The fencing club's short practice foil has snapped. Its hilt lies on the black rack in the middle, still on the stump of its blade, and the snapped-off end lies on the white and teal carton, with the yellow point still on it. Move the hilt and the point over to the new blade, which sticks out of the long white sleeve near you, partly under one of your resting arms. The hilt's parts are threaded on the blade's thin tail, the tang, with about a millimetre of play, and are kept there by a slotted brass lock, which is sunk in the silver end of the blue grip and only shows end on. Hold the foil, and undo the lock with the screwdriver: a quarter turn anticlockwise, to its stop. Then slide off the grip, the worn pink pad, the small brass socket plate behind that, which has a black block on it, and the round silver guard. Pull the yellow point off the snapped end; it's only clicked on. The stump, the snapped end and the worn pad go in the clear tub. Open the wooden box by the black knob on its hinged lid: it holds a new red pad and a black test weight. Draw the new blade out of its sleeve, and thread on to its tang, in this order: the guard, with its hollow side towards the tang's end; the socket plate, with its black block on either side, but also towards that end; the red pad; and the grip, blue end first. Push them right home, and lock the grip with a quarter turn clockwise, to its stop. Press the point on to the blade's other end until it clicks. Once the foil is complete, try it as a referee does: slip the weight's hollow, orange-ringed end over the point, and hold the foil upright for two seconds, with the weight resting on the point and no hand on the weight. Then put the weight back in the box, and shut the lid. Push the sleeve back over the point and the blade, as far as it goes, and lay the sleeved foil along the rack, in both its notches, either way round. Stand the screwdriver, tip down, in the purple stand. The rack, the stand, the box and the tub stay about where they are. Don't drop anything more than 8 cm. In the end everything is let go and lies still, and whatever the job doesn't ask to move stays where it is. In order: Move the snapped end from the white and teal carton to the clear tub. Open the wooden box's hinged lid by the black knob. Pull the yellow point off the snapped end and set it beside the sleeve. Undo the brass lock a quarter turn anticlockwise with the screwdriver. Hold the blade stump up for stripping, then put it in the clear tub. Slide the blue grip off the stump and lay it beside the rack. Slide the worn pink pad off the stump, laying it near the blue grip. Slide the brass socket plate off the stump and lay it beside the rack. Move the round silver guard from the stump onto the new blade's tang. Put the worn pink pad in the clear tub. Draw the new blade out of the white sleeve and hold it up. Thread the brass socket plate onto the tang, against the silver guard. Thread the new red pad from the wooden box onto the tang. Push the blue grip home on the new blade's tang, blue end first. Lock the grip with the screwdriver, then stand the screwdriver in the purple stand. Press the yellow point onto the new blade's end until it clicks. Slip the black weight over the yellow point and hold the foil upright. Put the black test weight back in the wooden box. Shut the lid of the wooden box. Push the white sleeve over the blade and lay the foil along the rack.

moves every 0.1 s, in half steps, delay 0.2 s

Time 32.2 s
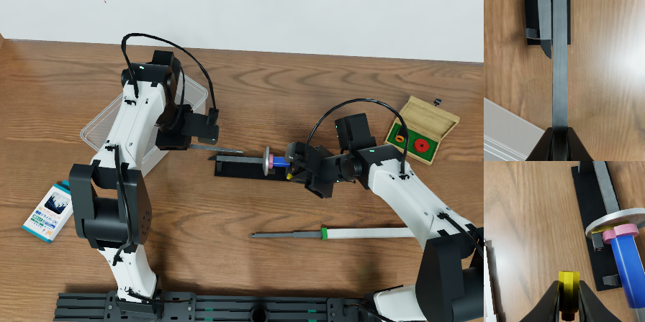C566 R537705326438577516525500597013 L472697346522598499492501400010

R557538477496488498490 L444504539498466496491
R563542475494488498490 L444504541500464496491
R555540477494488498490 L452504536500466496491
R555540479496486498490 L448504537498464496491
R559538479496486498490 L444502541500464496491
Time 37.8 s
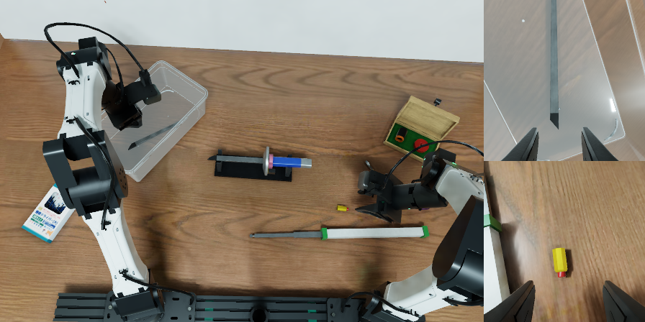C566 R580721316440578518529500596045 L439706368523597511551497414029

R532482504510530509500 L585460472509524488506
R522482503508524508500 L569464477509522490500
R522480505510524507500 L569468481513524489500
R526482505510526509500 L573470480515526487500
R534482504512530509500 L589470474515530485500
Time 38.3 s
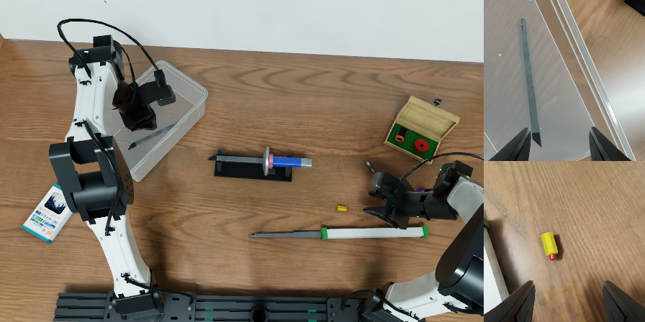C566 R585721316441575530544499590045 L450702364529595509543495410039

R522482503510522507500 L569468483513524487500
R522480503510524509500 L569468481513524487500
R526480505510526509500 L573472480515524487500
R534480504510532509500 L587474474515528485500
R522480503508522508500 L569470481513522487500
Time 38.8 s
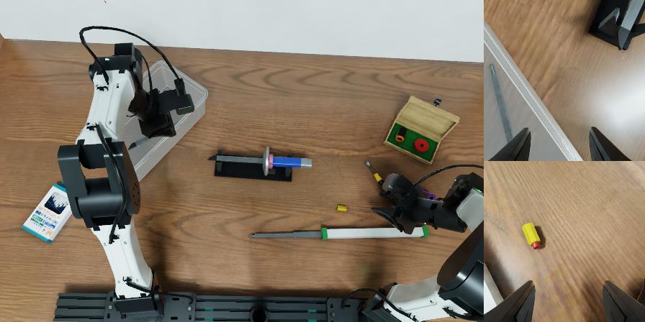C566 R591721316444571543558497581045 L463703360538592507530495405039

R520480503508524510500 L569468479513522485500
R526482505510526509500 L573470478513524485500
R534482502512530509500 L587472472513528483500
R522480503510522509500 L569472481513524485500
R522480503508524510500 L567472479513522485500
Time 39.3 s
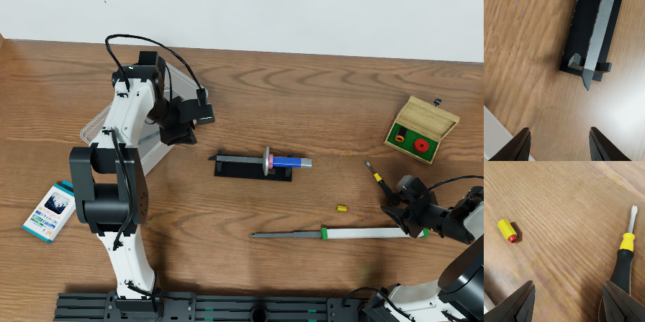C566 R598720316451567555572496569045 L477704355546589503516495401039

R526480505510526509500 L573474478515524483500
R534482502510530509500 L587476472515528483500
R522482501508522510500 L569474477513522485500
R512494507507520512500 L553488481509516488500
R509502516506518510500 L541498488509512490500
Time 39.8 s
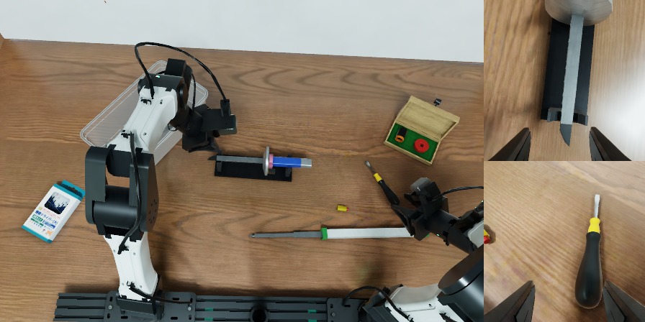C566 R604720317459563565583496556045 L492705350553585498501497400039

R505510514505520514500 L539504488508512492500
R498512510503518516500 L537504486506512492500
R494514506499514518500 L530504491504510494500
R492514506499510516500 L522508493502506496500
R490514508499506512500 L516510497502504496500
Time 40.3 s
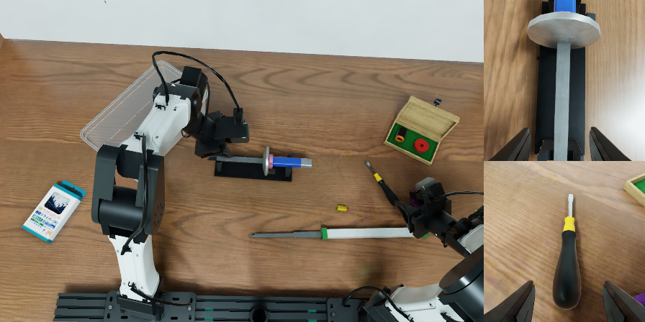C566 R608722319467560573589495545045 L499709348557582496495499400039

R486514509498502510500 L512516495
R485514511498500508500 L510518496
R485514511500500506500 L510520496
R487516511500500506500 L510518498
R486512505498500506500 L510514496
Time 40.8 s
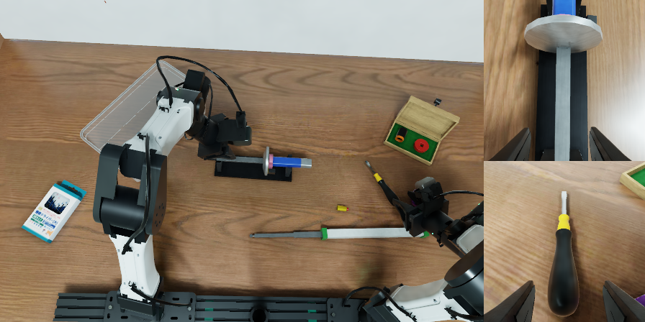C566 R608725321468559574591498541045 L501711348558582497493501400039

R486508503496500506500 L508508496
R488502501 L508504496
R492502502 L508502496
R492502500 L508500496
R492502500 L508500496
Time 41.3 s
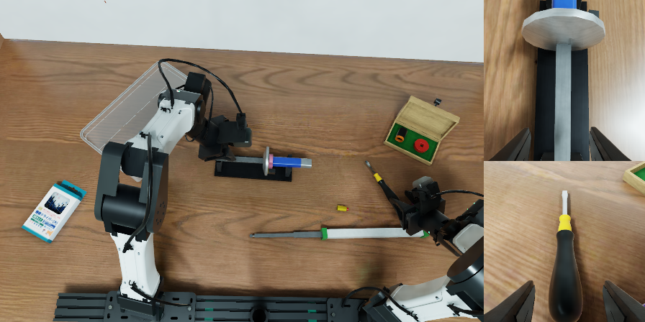C566 R607727322467558574591500541045 L501713348558582496493500400039

R494502500 L508500498
L504500498
L502502500
hold
hold
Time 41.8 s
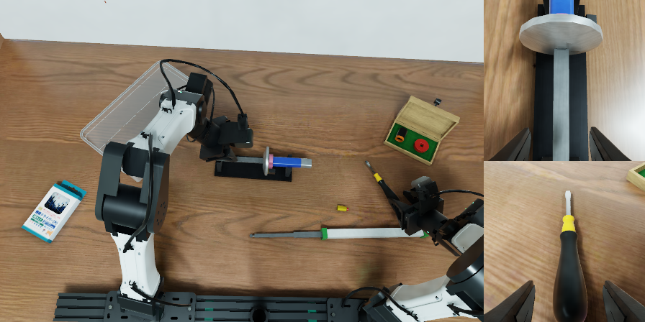C566 R606727322466558574591501541045 L502713348558581496492500400039

hold
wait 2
R496512508 L506516500
R493524518 L510534500
R487536521 L514550493
R487540519496500506500 L514558491
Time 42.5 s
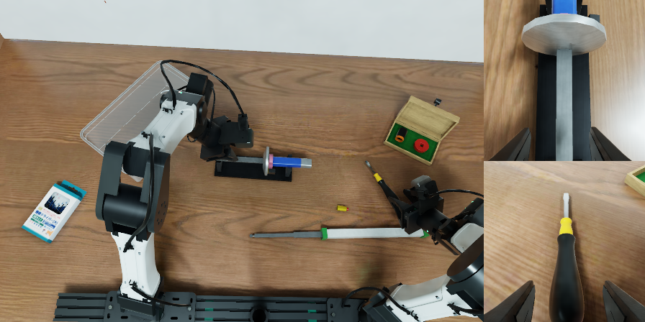C566 R606727324467558575591498542045 L503714348559581497492502400039

R489536515494502506500 L512548491
R491530512494502504500 L508538494
R494518508 L504520496
R498510502 L500508498
R502506500
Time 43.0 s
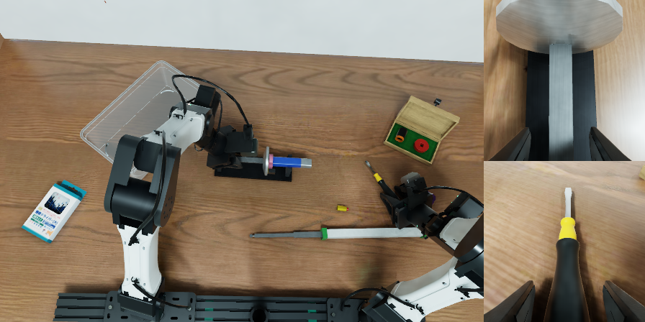C566 R604734328466558574590499543045 L505724347559581496492501400039

R502506498
R502506498
R502506498
R502506498498502500466 L498502500500500502460
R502504498498502500466 L498502500500500502460
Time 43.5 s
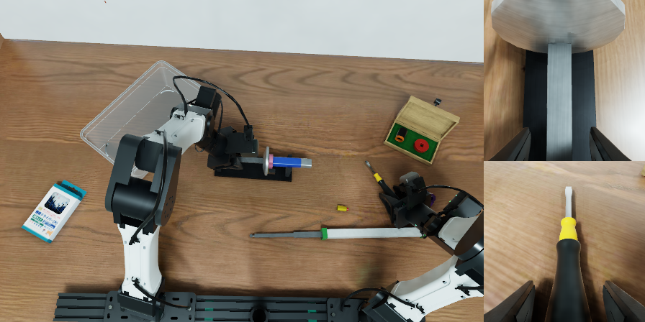C566 R603734328465558574590500543045 L506725347559581495492500400039

R500504496498502502483 L498500502502500502485
R500504496498500500488 L498500500500500502487
R500504496498500500488 L498502500500500502487
R500504498498500500488 L498502500500500502487
R500504498
R500504498
R504490502504500496490 L500472510506500500490
R510474507508500492490 L503444518510500498490
R510472507508500492490 L505438522512500497490
R517450515509500490490 L501402526516500497490
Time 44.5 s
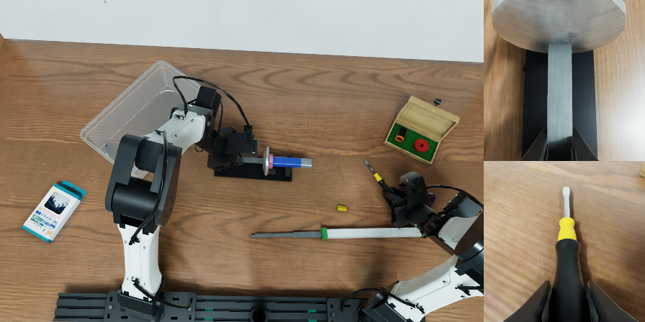C566 R604734328466558574591499542024 L506725347559581495492500400014

R523426523513500487490 L499366528520500495490
R517400525515496487490 L497364528530502491490
R509378528519490487490 L499372530541502484490
R505370530521488487490 L497390526541504482490
R486378535529472483490 L491412516543506482490
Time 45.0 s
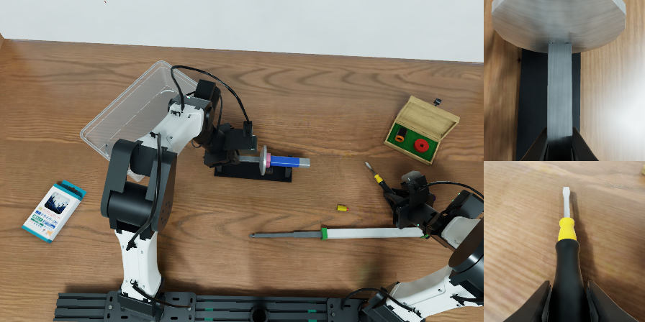C566 R603730326465561571591504541024 L503717346554584495493498400014

R468390538533460480490 L483430513547506482490
R452398538539448478490 L481434513551508481490
R448398539543444478490 L481430511553508483490
R446402539545442480490 L483428513555510483490
R446408537547442482490 L483428513555510483490
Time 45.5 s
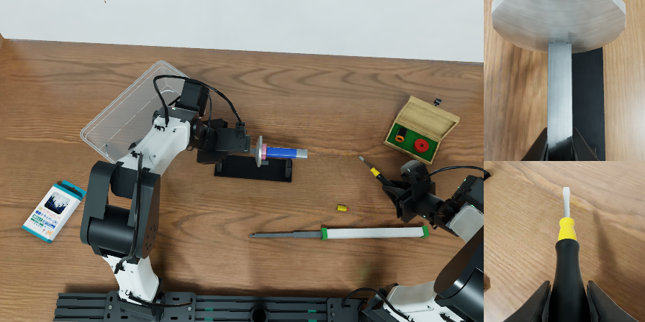C566 R596718327455561565583502556024 L500710349558580515492524403014

R444408537547442482490 L481430513553510483490
R442410537547442484490 L483430511553510483490
R442412537547444484490 L484428509553512483490
R442416535545444486490 L488428507553514483490
R440418533545444488490 L488428507553514483490
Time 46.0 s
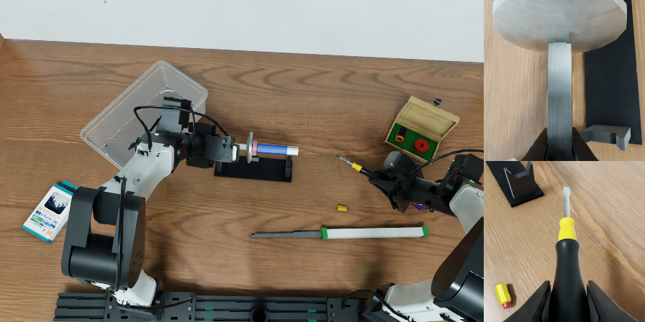C566 R585709330438558553558489580024 L494707351560570538492553416014

R442418533546444490490 L488428505553514483490
R442422533546454492490 L490434500549514484490
R444426535544464494490 L494436500543514484490
R449432529536474498490 L496440498535514486490
R459434526530482501490 L500442498529514489490
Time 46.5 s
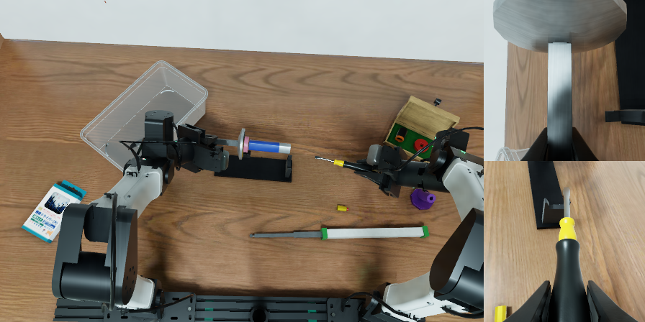C566 R573701332427557537528476593024 L489704354564554555492576435014

R467446522526488503490 L502442500527512489490
R471452519522492505490 L506442500527512489490
R475456517518496505490 L506446500523512489490
R475460511514498507490 L504448500522512491490
R474464507512498507490 L504450500522510491490
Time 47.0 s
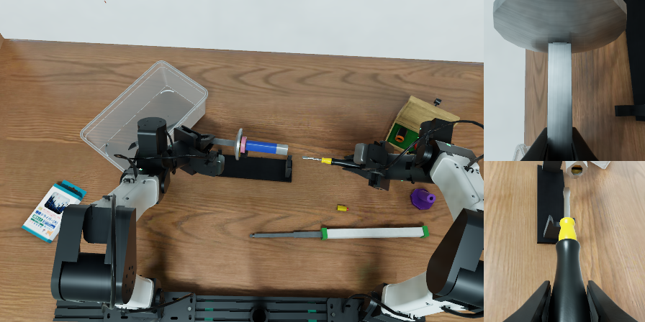C566 R567700334425557534519469593024 L488703354567545559493583444014

R474468503508498508490 L504452500522510491490
R474470501508498508490 L504456500520510491490
R480468503510498507490 L502458500518510491490
R484466503510498507490 L502458500514508491490
R488464505512498505490 L504462500512508493490
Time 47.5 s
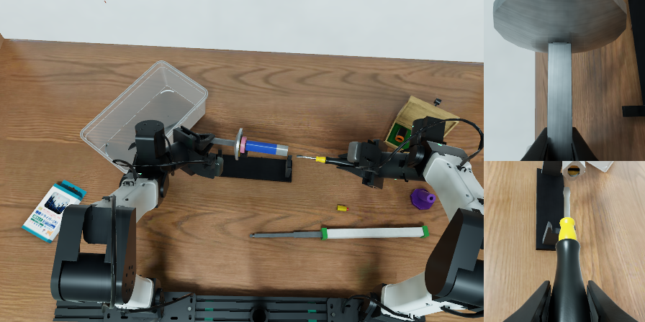C566 R563701335424557533518470594024 L488702354569540561493587450014

R488462505514498505490 L504462500510508494490
R490462504514498505490 L504462502510508494490
R490464502514498505490 L504464502510506494490
R490466502512498505490 L504466504510504496490
R492476500508498506490 L502470506510502498490
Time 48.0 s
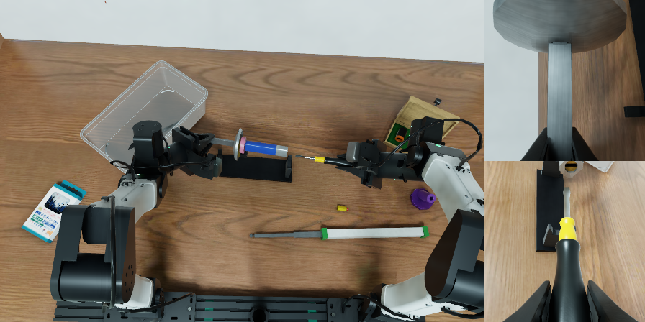C566 R563700335424556534519470593024 L488701353570539560493587452014

R494486500502498506490 L500478506506500498490
R498494500 L498486506
L498492506
L498492506
L498494506
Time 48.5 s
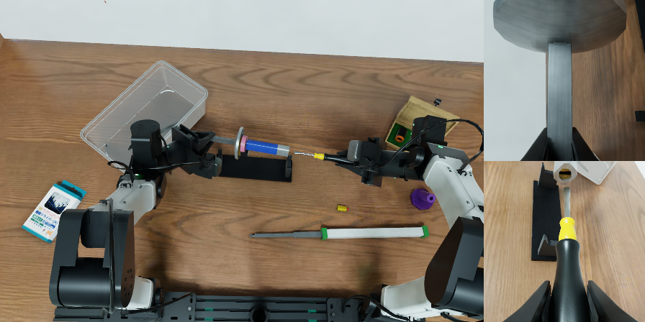C566 R562696335423553535519466592024 L488698353572535559494589455014

L498494506
L498494506
L498496506
L498498504
hold
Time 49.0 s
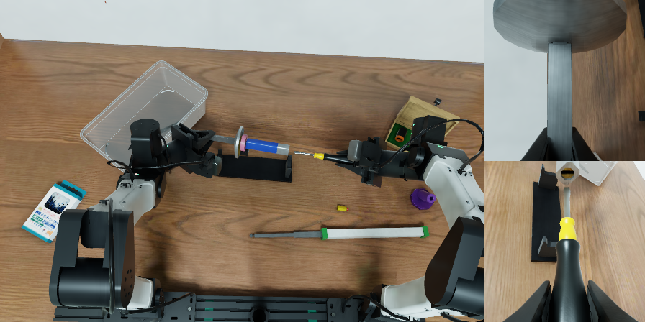C566 R562696335422552535519466592024 L488697353572535560494589455014

hold
R502500504
R496494504
R488488507
R482486507
R478486507
R484486509
R490488506
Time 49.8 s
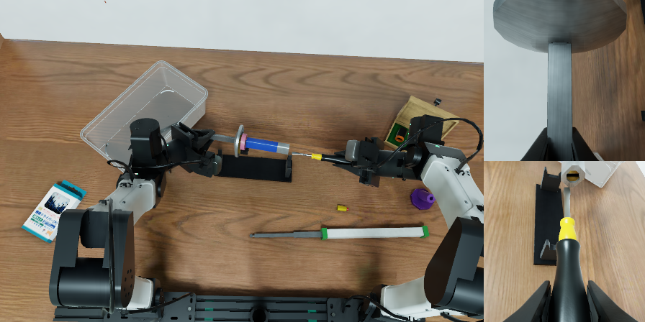C566 R560696335422552534518467593024 L488697354572534560494589455014

R496490504
R498490502
R498490502504502496490
R498492502504502496490
R500496502
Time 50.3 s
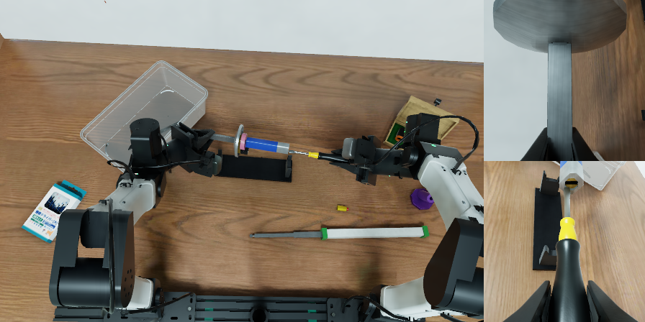C566 R558695336421552534519468593024 L488697354572535560494589455014

hold
hold
R498502500
R494502500
R490502500
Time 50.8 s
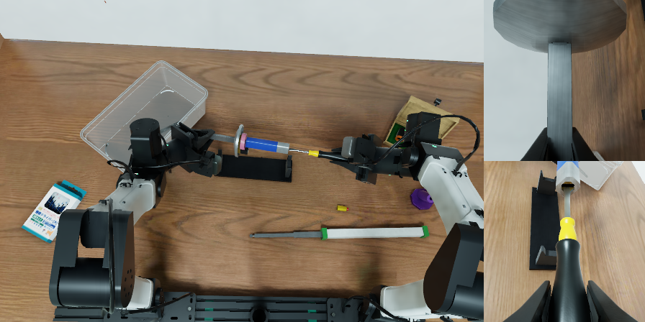C566 R558694336423553535519466592024 L488697354572535560494589455014

R490502498
R490504497
R490506497
R492508494
R496508492
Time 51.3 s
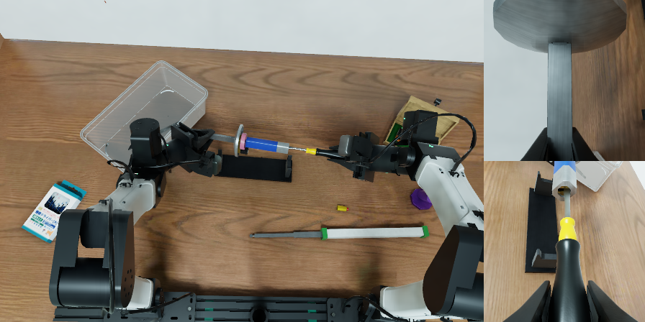C566 R557694338423553536518464592024 L488697354572535560494589455014

R498508490
R498508490
R498508490
R498506492
R498504496
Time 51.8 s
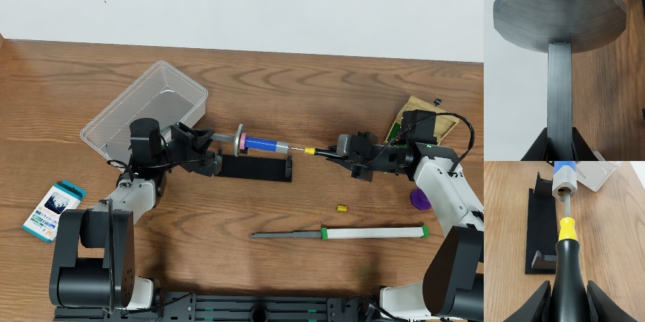C566 R556694338423553536519465592024 L488697354572535560494589455014

R500502498
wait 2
R496502500508500500490 L502492504494502502490
R494500500516498497490 L504482510490502502490
R492498500528498495490 L508488510478504507490
R492498500538498492490 L510494505470506507490
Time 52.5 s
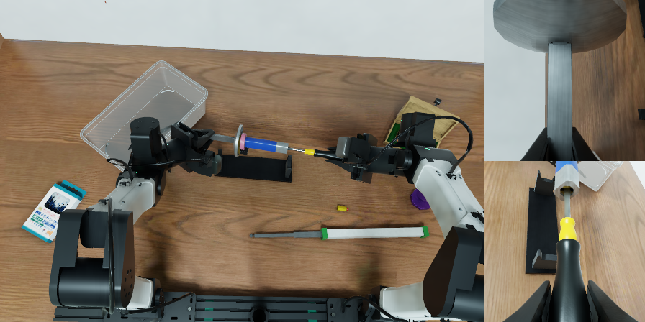C566 R556695337423552537518463591024 L488697354572537559494587452014

R494500498540496492490 L508498504464506510490
R496502496540496490490 L508502502462508510490
R498504496542496490490 L510506502460508510490
R498504496543496488490 L510508500460508510490
R500504496543496488490 L512508499458508510490
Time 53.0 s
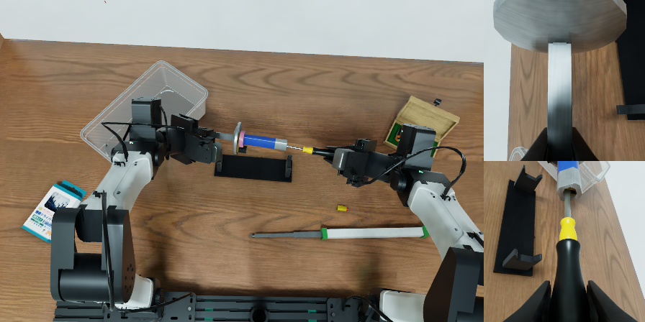C566 R555694339425543551515437576024 L487697354569557545490569428014

R500504498543496488490 L512510499458508510490
R502510498541496488490 L510512500458508510490
R502516498539496488490 L510512498456508510490
R500514498539496488490 L508514498456508510490
R500516498539496488490 L506514498456506508490
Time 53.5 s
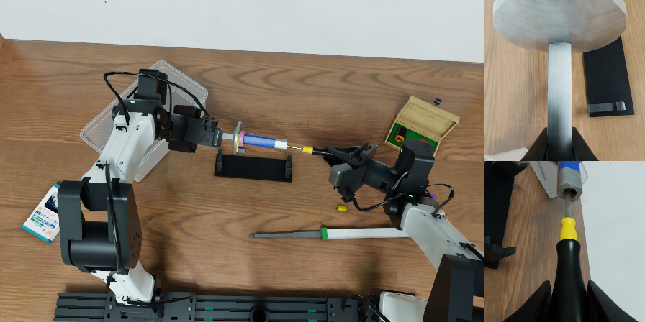C566 R555693340427529562509414550024 L487697353565573521485539409014

R498514496539494488490 L503518490456506510490
R498508494539494488490 L499518484454506510490
R498508496526494491490 L499518486468506508490
R498512496512496495490 L502520492484504503490
R498510498508496496490 L502520490490502502490
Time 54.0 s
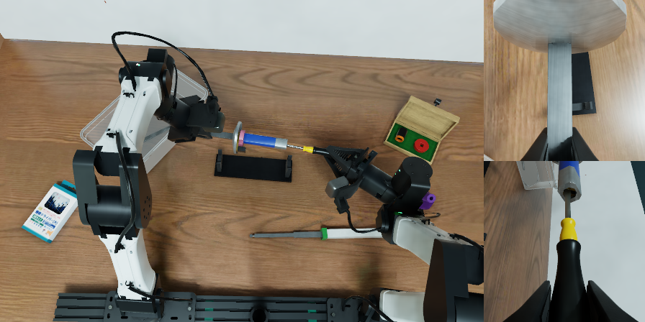C566 R555691340428513568501402520024 L487696352560580496481509402014

R498510498506496496490 L502518490490502502490
R498494504502496496490 L501518484494500500490
R498478510 L499516480500500500490
R497474510498496498490 L501516484506500498490
R497462512502496498490 L505506490512500493490
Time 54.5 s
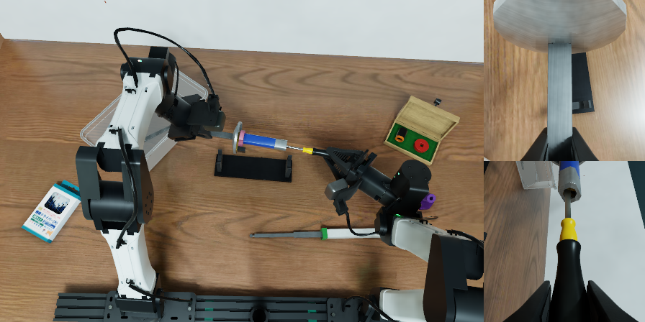C566 R555693339428513568501402520024 L487697352559581494480508402014

R509456512508496500490 L505496490510500496490
R520458507510496500490 L503496484
R526468503510494500490 L503500482
R528474501508494500490 L503502482
R526478503508496500490 L505500480
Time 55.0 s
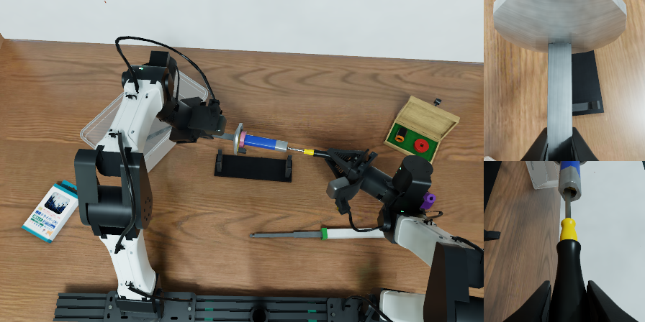C566 R557694339428518567501404527024 L487699353560580500480515403014

R524480507508500498490 L507498478496502494490
R524480509508502498490 L505494482498502494490
R524484509506502498490 L507490488500502494490
R526484509506502498490 L508488492500502494490
R526486509506502498490 L506492496
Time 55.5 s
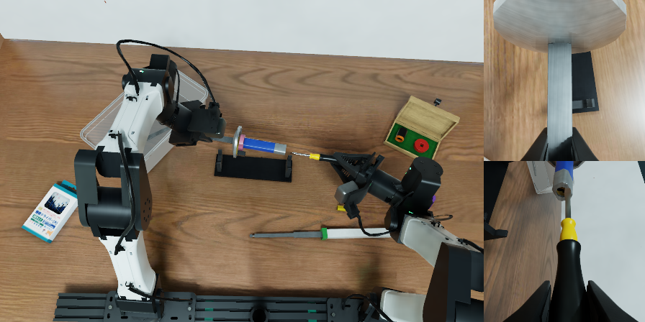C566 R560694337425517564501404527024 L487700351559581499481513403014

R523484513506504496490 L504496498
R519482515508504496490 L504500500
R515478517508504496490
R515476517508504496490
R515476519508504496490
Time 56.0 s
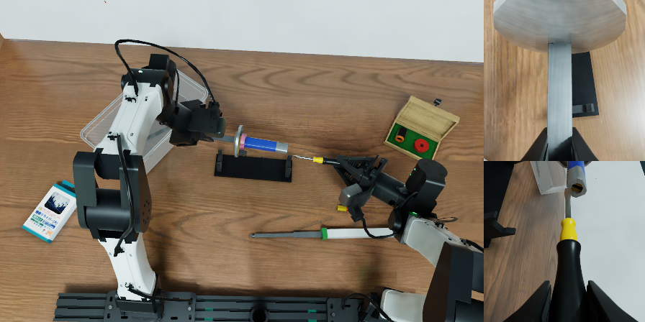C566 R561695335425518564502404529024 L488699351561579499481514403014

R515476519510504496490
R513482515508504498490
R508492508
R504496506
R502498504
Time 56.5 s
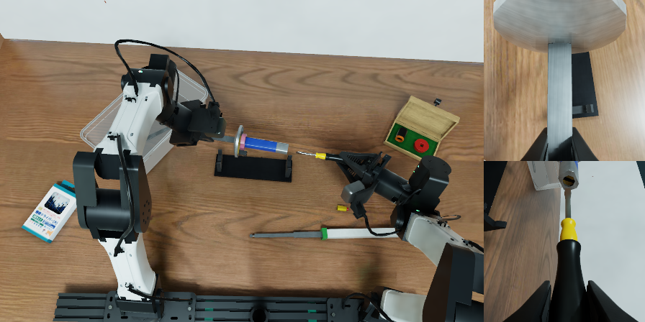C566 R563693337426517565501403526024 L488698351561579499481514403014

R502498504
hold
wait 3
R508520500482506507490
R516538499469512514490
R522542503461516518490
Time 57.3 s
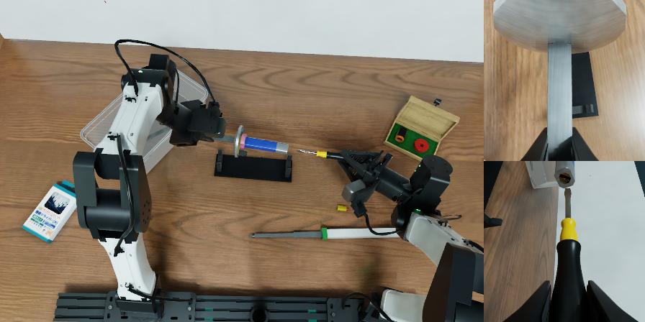C566 R563692337426516565501403525024 L488698351561579499480514403014

R526542505457520522490
R526544505455520522490
R526544505453522524490
R526544503453520524490
R526544503451522524490
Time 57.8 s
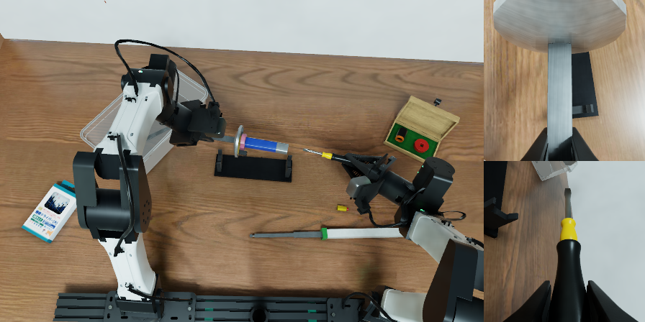C566 R567698337431523568515412545024 L488698351561579499480514403014

R526544503453520524490
R526544503455520524490
R526546501453520524490
R524544499453520524490
R524542501455520522490
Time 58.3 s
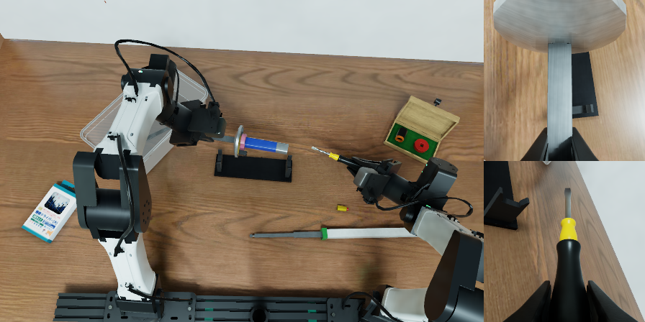C566 R573705337436533569534432565024 L488699351561579499480514403014

R524542499455520524490
R524544499455520524490
R524544497455520524490
R524544497455520524490
R524544497455520524490
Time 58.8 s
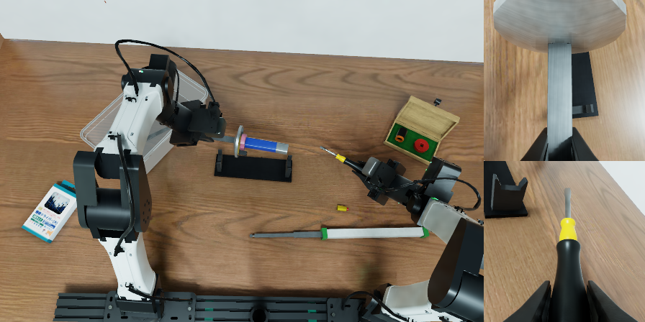C566 R578711337439544566552458575024 L488699351561579499480514403014

R522546497455520524490
R520550497455520524490
R516562495461516520490
R512568493469514518490
R503558490477508513490
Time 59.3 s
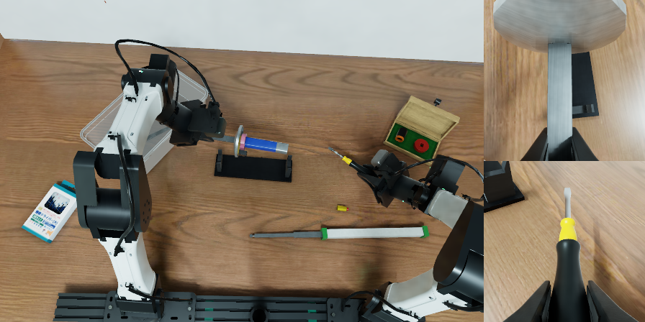C566 R583718337441553561566487574024 L488699351561579499480514403014

R499550488484506509490
R496544490490502506490
R493546486490502506490
R489546481488500509490
R487542477488500509490
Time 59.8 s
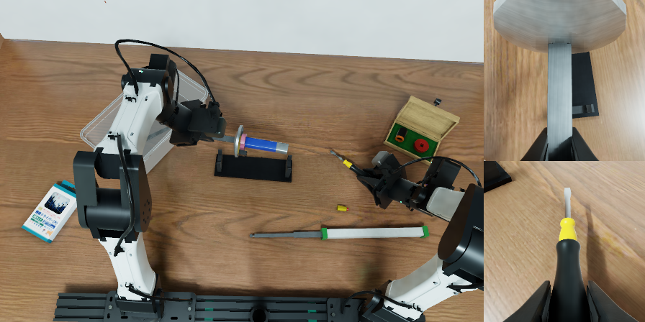C566 R585727337442556559570497571024 L488699351561579499480514403014

R487536477488500507490
R487534481492498506490
R489536483494498504490
R489538485494498504490
R489534485496498504490
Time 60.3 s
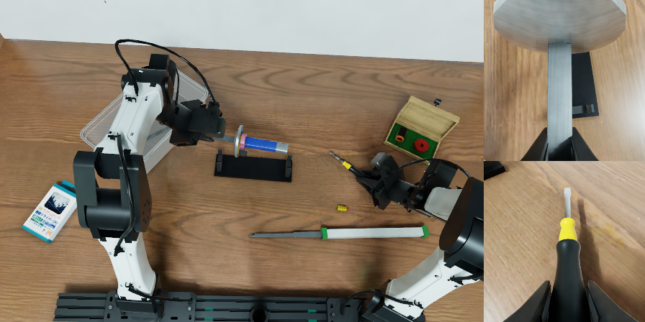C566 R585730338442556559570498571024 L488699351561579499480514403014

R487528481494498504490
R487526479492498506490
R485524477492498506490
R485522477492498506490
R485522477492498506490
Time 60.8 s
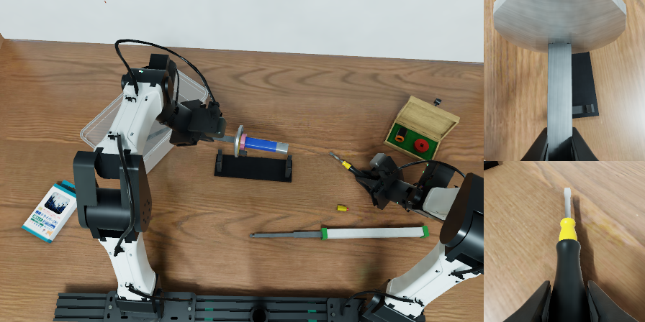C566 R586732339443556560571496571024 L488699351561579499480514403014

R485522477492498506490
R485518479492498506490
R489512485496498504490
R491506488
R494506490
